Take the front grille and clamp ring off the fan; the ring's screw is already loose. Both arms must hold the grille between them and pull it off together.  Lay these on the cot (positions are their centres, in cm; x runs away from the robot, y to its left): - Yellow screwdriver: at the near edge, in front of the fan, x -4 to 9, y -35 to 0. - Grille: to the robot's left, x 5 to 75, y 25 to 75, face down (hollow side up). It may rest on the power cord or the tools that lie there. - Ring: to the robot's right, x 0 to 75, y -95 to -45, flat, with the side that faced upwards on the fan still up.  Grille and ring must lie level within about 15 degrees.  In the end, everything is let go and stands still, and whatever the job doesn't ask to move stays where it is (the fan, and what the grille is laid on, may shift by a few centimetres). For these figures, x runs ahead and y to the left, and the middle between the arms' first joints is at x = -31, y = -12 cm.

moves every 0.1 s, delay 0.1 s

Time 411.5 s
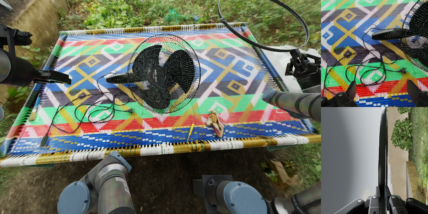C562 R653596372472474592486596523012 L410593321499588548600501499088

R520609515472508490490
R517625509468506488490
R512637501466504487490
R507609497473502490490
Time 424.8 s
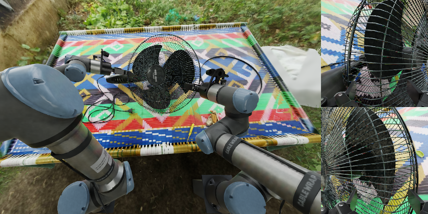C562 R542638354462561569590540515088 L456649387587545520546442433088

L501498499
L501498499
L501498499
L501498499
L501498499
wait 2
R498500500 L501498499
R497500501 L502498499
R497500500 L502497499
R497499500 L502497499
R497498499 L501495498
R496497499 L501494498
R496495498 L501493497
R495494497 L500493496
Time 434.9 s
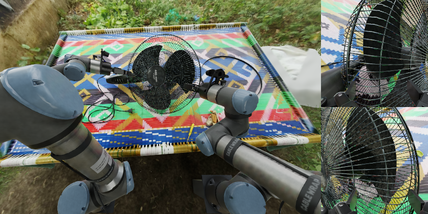C562 R542637353462561569591540514088 L457649386587545519545441433088

R496494498 L499493497
R496494498 L498493497
R496494498 L498493496
R497494497 L497493496
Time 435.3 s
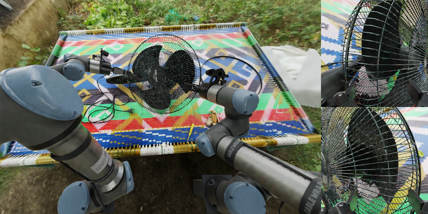C562 R541636353462561569590540515088 L457648386587545519545441433088

R497493497 L497493495
R497493496 L496492495
R496492495 L496491494
R496492495 L495491494
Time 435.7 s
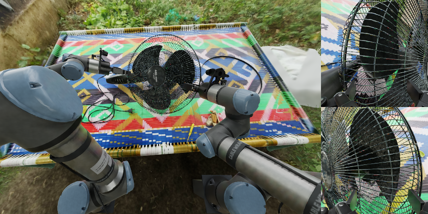C562 R540635352462561569590540515088 L456646385587545519545441433088

R496492494 L495491494
R497494496 L496493495
R498496497 L497494496
R498498498 L498496497
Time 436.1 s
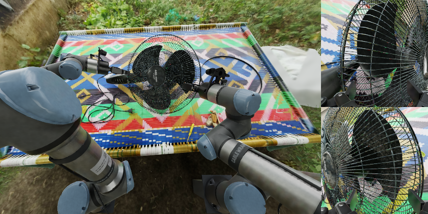C562 R540633351462561570590540515088 L455645384587545519545441433088

L498497498
L499498499
L499498499
L499498500
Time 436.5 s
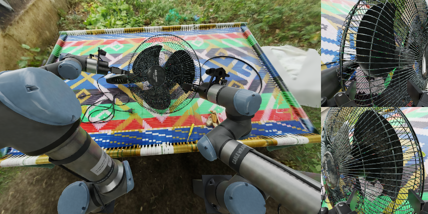C562 R539633350462561570590540515088 L455644383587545519545441433088

L499498500
L499498500
L499498500
L499498500
L499498500
L499498500
L499498500
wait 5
R504502501 L498503502
R506503501500499500500 L497505503
R506503501 L497505503
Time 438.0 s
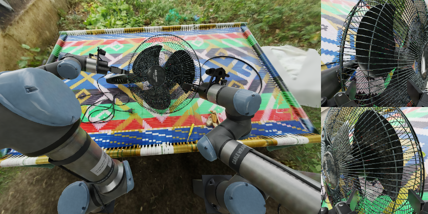C562 R539633350462561570590540515088 L455644383587545519545442433088

R507505502 L498507504
R506506502 L499508505
R506506503 L500509506
R506507503 L500509506
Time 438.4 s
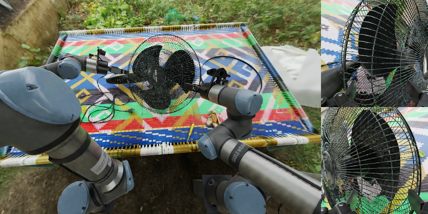C562 R541634351461561569590540515088 L454645384587545519545442433088

R505505503 L501508505
R504505503 L502507505
R503505504 L502506504
R502505504 L503506504
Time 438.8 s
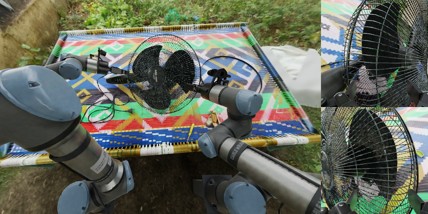C562 R542635352461561569590540516088 L454646385587545519545442433088

R502505504 L503506504
R502504504 L503506504
R501503503 L503505503
R501503503 L503505503
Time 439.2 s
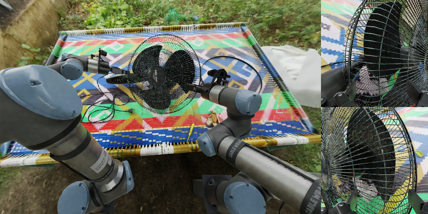C562 R543637352461561569590540515088 L455647386587545519545442433088

R501502503 L502504502
R500502503 L503504502
R500501503 L503503502
R499501503 L504503502
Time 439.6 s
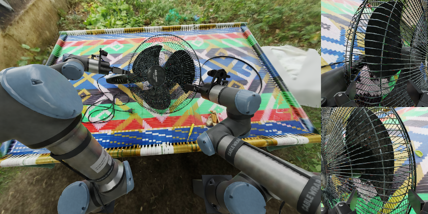C562 R543637353461561569590540515088 L455648387587545519545442433088

R499501503 L504503501
R498501503 L504503500
R498501502 L504503500
R497500502 L504503499
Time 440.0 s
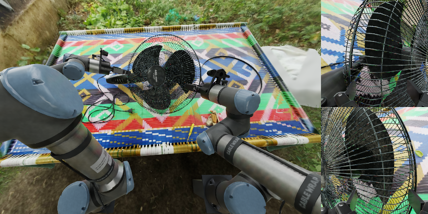C562 R543638354461561569590540515088 L456648387587545519545442432088

R497500502 L504503498
R496500502 L505502498
R497499502 L504502498
R497499502 L504501499
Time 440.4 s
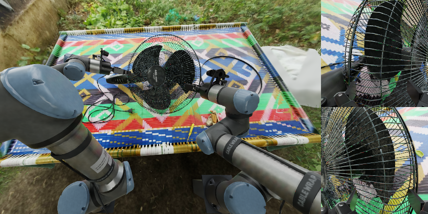C562 R542638354461561569590540515088 L456649387587545519545442433088

R497499501 L503501499
R498499501 L502501499
R498499500 L502501499
R498499500 L502501499
R498499500 L502501499
R498499500 L502501499
R498499500 L502501499
R498499500 L502501499
L502501499
R498499500 L502501499
L502501499
L502501499
R498499500 L502501498
R497499500 L503500498
R497499500 L503500498
R497499500 L503500498
R497499500 L503500498
R497499500 L503500498
R497499500 L503500498
R497499500 L503500498
R497499500 L503500499
R497499500 L503500499
R497499500 L503501499
R497499500 L503501499
R497499500 L503501499
R497499500 L503500499
R497498500 L503500498
R497498499 L503500498
R496498499 L503500498
R496497499 L503499497
R496497499 L503499497
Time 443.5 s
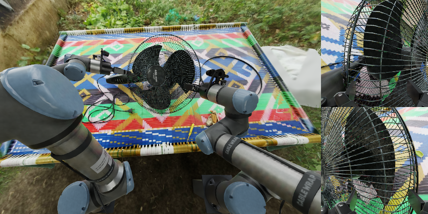C562 R542638354462561569590540515088 L456649387587545520545442433088

R496496499 L503499497
R496496499 L503499497
R496497499 L503499498
R496497500 L503500498
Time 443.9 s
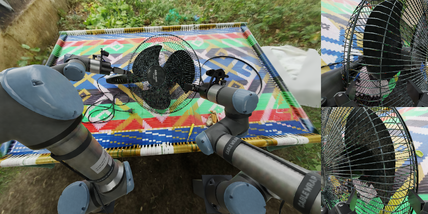C562 R542638354462561569591540515088 L456648387587545520546442433088

R496497500 L503500498
R496497500 L503500498
R496497500 L503500498
R496497500 L503500498
R496497500 L503500498
R496497500 L503500498
R496497500 L503500498
R496496499 L503500498
R496496499 L503499498
R496495498 L503499497
R496495498 L502498497
R496495498 L502498497
R496495498 L502498497
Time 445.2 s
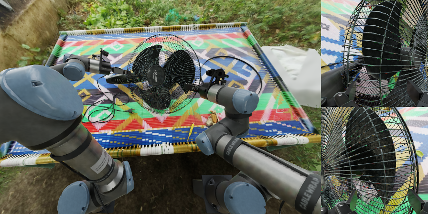C562 R542637354462561569591540515088 L456648386587545520546442433088

R496496498 L502499497
R496496498 L502499497
R496496498 L502499497
R496496498 L502498497
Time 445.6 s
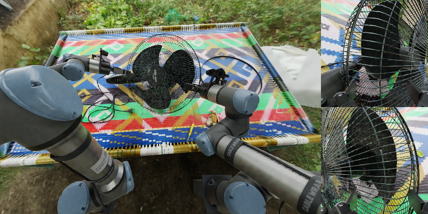C562 R542637353462561569590540515088 L456647386587545520545442433088

R496496498 L502498497
R496496498 L502498496
R496496498 L502498496
R496496498 L502498497
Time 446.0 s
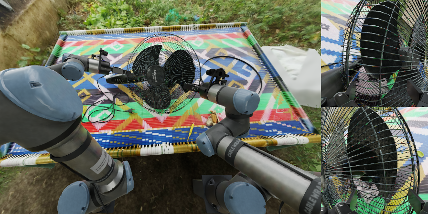C562 R541636353462561569590540515088 L456647386587545520545442433088

R496496498 L502499497
R496496498 L503499497
R496496498 L502499497
R496496498 L502498497
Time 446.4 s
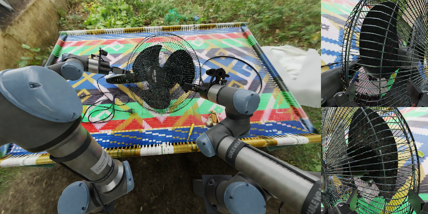C562 R541636353462561569591540515088 L456646385587545520545442433088

R496496497 L502498496
R496496497 L502498496
R496496498 L503499497
R496497498 L503500497
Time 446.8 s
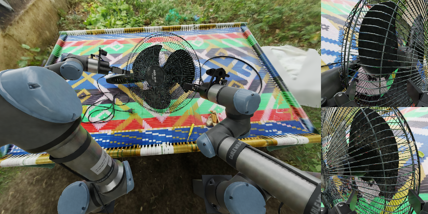C562 R541635352462561569590540515088 L455646385587545520545442433088

R496498499 L503500498
R496498499 L503501498
R497498499 L503501498
R497498499 L503501498
R497498499 L503500498
R497498499 L503500498
R496498499 L503500497
R496497499 L503499497
R495496497 L502497495
R494494496 L501496494
R492491493 L500493492
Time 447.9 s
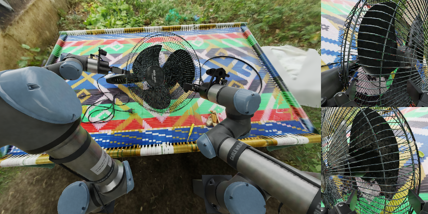C562 R541634352462561569591540515088 L455645385587545520546442433088

R491488491500500500500 L499490490500500500500
R489484487 L497486486500499501500
R488481484 L496483483
R486477481500500499500 L494479480500498502500
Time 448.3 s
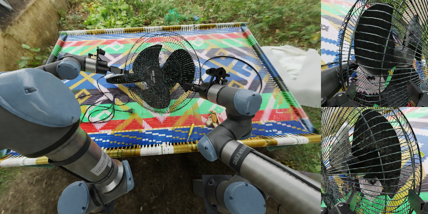C562 R539632350462561570591540514088 L454643383587546520546442433088

R484474478 L493476477
R484472477 L492475476500498502500
R483470476500500499500 L491474475500498502500
R486476482 L494480480
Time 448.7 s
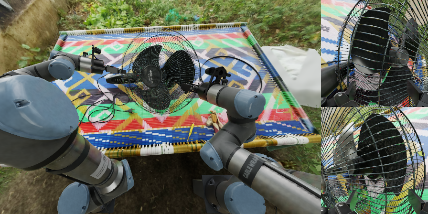C562 R537627345463562570591538514088 L452637378585547522548443433088

R490483487 L497487486
R493489493 L500493491
R495493496 L502497494
R496496498 L503499496
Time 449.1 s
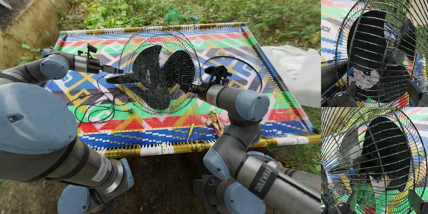C562 R535623342464562570592538513088 L450633375584548523550444434088

R496497499 L503500497
R496497499 L503501498
R496497499 L504501498
R496497499 L504501498
R492496499499499501500 L499500495
R489495498498498501500 L494499491498499500500
R485494497498497502500 L489498488498498500500
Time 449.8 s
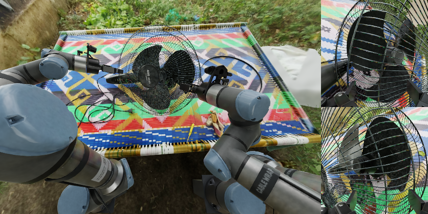C562 R534622341464562570592538513088 L449633374584548523550444434088

R482493496497497502500 L486497486497497500500
R481493496497496502500 L484497485497497500500
R480493496497496502500 L483497485497497500500
R480493496497496501500 L483497485496497500500
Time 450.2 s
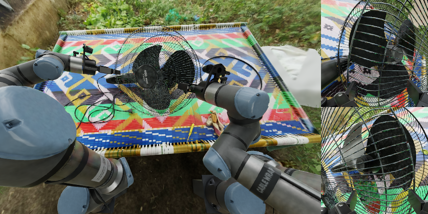C562 R531621341462563568591539514088 L446632371584549524552443436088

R480493496497496501500 L483497485496497500500
R479493496498496501500 L483497485497497500500
R479493496498496501500 L482496486498497500500
R479493497499496501500 L482496486
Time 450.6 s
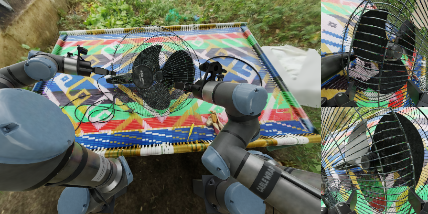C562 R527620340460565565590540516088 L441631368583550525554442439088

R478493497499496501500 L482496486499497499500
R478493497500496501500 L482496486
R478493497500496501500 L482496486499497499500
R478493497500496500500 L482496487499497499500
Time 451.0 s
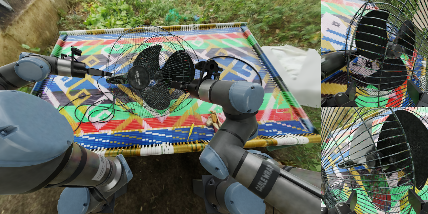C562 R523618339458565564590540518088 L436630365582550527555442440088

R479493497500496500500 L482496487499497500500
R479493498501496500500 L482496487500497500500
R478493498501496500500 L482496488501497499500
R478494499502496500500 L481496488501497499500
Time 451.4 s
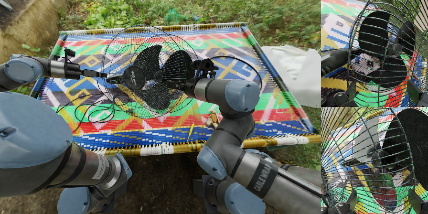C562 R519617339457565563589540520088 L431628362581550529557442442088

R478493499502496500500 L481496488502497499500
R477493499502496500500 L481496489502497499500
R477493499503496500500 L481496489502497499500
R477493499503496500500 L481496489502497499500
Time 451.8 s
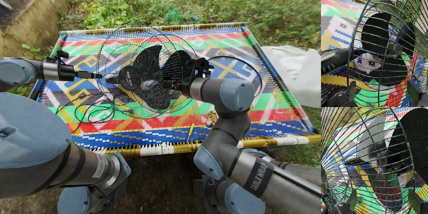C562 R514616339455564562589539524088 L426627360581549533558443443088

R478493499503496500500 L481496489502497499500
R477493499503496500500 L481495489503497499500
R477493500504496500500 L481495489503497499500
R477493500504495500500 L481495490504496499500
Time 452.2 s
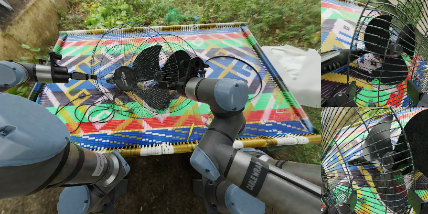C562 R509615338454563562588538527088 L420626357580548536560444443088

R477493500505495500500 L481495490504496499500
R477494500505495500500 L480495490504496499500
R476494500505495500500 L480495490504497499500
R476494500505496500500 L480495491505497499500
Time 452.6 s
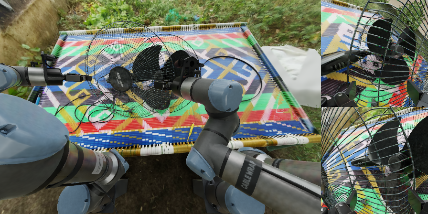C562 R504614339452561563588537531088 L415624355579547540562446443088

R477494500505496500500 L480495491505497499500
R476494501506496500500 L480495491505497499500
R476494501506496501500 L480495492506496499500
R476494501507495500500 L480495492506496499500
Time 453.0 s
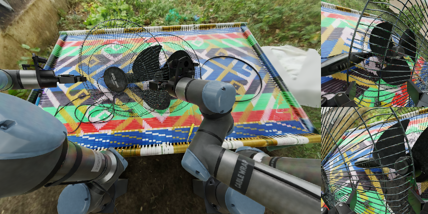C562 R499613339450558564587535535088 L409623353578545544563448442088

R476494501507495500500 L480495492507496499500
R475494501508495500500 L480495492507496499500
R475494501508495500500 L480495492507496499500
R475494501508495500500 L480495492507497499500
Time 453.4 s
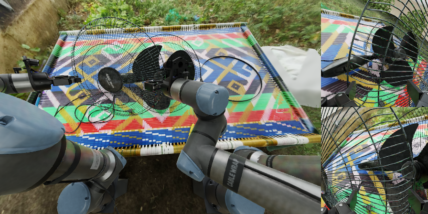C562 R494612339448555566585533540088 L404622351576542550565451442088

R478495501507496500500 L482496493506497499500
R477495501507496500500 L482496493507497499500
R477496501508496501500 L482496493508497499500
R475496501509496501500 L481496494509497500500
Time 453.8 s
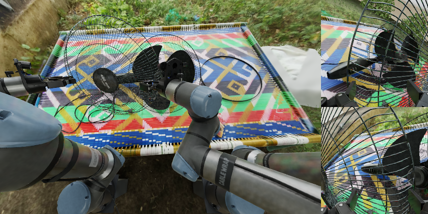C562 R489611340446551567584530545088 L399620350574539554567455441088

R475496502509495501500 L480496494509497500500
R474496501510495500500 L480496494509496500500
R474497501510495500500 L479496493509496499500
R479497500508496500500 L485497495507497499500
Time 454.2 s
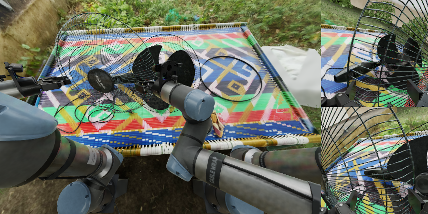C562 R484610341444545569583526550088 L393619348572535560569460440088

R479497501508496500500 L485498495508497499500
R478497501509496500500 L484498495509497499500
R476497502510495500500 L482497495510497499500
R474497502511495501500 L480497495511497500500
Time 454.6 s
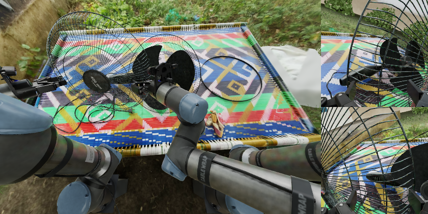C562 R480610341442540571581522554088 L389618347571530564571464439088

R474497502512495501500 L480497495511497500500
R474498502513495501500 L480497495512497500500
R474498502514495501500 L480497495513497500500
R473499502515495501500 L479497495514496500500
